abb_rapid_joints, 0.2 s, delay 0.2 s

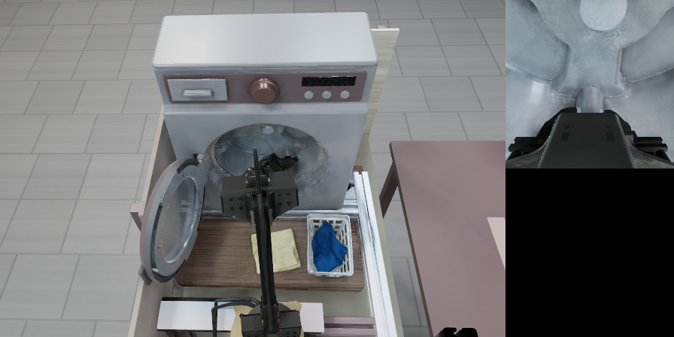R joints 6 19 37 52 -32 -69, 394 -26 145, 78 -35 -52, 0 -83 55, 22. Camera -201 -3 927, 59 5 -80, 3 -100 -4
MoveAbsJ [6.4,18.8,36.5,51.5,-32.1,-68.8], vmax, fine, tool0;
g_MoveTo 21.6;

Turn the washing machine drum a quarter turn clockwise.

MoveAbsJ [5.3,18.4,36.6,37.0,-21.6,-43.3], vmax, fine, tool0;
g_MoveTo 15.9;
